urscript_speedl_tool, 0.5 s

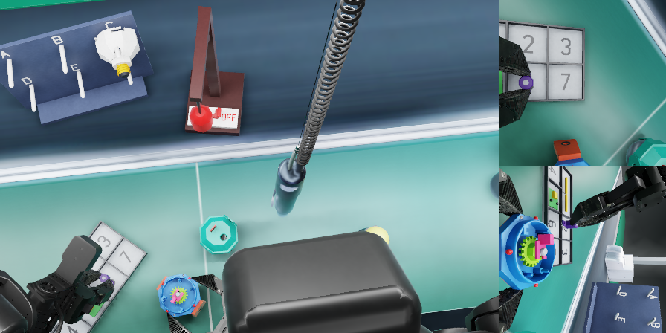R -146 1171 82, -80 26 54, 56 -1 83, 80. L -297 1154 106, 18 94 29, 83 1 -56, 17. Camera 1217, 0 96 29, 100 0 0

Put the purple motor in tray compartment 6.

speedl(in_tool([0.000, 0.000, 0.000, 0.00, 0.00, 0.00]), a=5) # right
rq_move(76) # right
speedl(in_tool([-0.011, -0.004, 0.027, 0.00, 0.01, -0.01]), a=5) # left
rq_move(251) # left
